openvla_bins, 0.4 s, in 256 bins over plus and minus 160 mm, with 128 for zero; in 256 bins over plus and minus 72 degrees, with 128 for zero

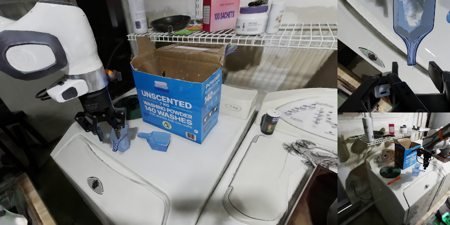R -183 73 509, 7 82 57, 99 -11 3, 44. Camera 442, -9 -82 -57

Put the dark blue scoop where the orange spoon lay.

130 151 144 128 128 128 134
